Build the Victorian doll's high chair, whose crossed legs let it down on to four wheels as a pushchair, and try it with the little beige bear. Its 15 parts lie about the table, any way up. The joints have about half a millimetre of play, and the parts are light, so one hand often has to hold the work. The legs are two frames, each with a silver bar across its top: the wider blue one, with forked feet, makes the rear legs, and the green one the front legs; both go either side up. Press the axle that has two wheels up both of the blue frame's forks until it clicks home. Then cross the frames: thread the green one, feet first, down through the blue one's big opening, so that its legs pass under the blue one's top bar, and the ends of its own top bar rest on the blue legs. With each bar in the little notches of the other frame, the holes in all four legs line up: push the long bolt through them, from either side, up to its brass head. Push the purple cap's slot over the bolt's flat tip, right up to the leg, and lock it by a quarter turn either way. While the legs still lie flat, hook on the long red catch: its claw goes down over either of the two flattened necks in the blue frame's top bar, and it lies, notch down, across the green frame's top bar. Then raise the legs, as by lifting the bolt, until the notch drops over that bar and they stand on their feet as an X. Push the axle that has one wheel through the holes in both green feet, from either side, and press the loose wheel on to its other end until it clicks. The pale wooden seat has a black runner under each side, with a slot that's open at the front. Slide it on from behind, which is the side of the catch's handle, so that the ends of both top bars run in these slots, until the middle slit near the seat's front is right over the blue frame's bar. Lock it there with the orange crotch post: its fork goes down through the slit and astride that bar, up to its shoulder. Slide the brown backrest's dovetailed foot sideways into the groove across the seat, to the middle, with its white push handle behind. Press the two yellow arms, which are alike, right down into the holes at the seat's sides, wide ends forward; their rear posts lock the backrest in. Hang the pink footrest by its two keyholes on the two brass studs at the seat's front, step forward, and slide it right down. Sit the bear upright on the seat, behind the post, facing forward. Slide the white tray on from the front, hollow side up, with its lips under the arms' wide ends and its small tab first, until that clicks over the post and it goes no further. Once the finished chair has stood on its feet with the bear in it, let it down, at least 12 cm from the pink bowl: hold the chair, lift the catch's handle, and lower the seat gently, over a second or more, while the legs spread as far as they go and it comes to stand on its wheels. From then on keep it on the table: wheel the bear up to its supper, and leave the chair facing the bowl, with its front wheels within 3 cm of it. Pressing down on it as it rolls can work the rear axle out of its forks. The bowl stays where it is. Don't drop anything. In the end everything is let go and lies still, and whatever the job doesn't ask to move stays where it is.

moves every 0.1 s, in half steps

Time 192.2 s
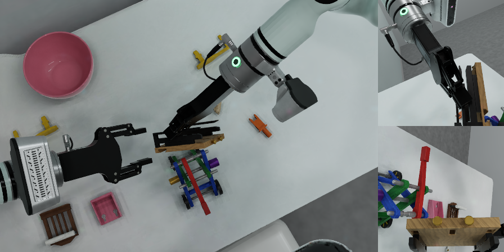C576 R491679290434559454454420463006e589614303 L481680286584544533519532407044e425623212

L520508506
L520512506
L521508504
L516508504
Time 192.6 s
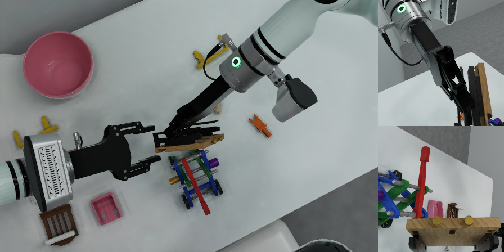C576 R491679290434559454454420463006e589614303 L485682287583545533519532407044e426624212

L514508503
L508504502
L510504503
L512504504
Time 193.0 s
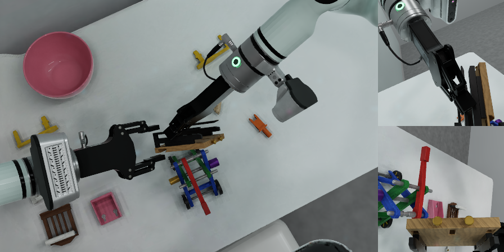C576 R491679290434559454454420463006e589614303 L486683288583545533519532407044e426625213

L513506505
L508502502
hold
L500500500499502502460
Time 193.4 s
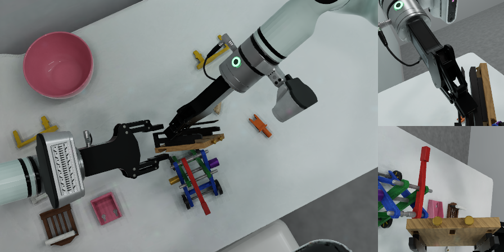C576 R491679290434559454454420463006e589614303 L488684288583545533519532407039e427625213

L500500500499502502460
L500500500500500500467
L500500500500500500467
L498500499500500500467
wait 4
R500502500500500500514
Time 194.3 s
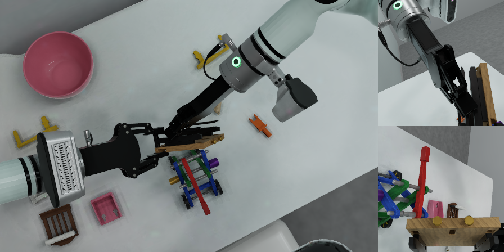C576 R491679290434559454454420463007e589614303 L488684288583545532519532407034e427625214

R500502500500500500508
R500500500500500500505
hold
hold
